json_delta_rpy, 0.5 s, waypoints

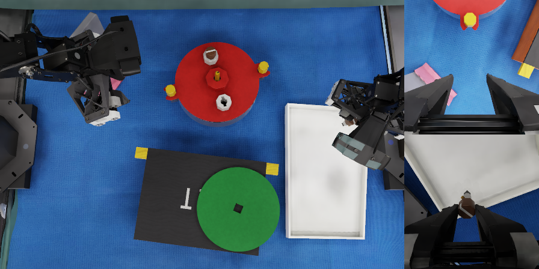R 48 -298 79, 2 2 -100, 45 89 3, 19. L 81 153 169, 10 -36 -93, -97 -25 0, 41. Camera -141 -7 792, 21 2 -98, 1 -100 -2

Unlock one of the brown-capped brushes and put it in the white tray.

{"right": {"position": {"x": -1.5, "y": -5.6, "z": -6.5}, "rotation": {"roll": -1.6, "pitch": 0.4, "yaw": 0.0}, "grip": 0.00}, "left": {"position": {"x": 0.3, "y": 0.1, "z": 0.2}, "rotation": {"roll": 0.0, "pitch": 0.0, "yaw": 0.1}}}
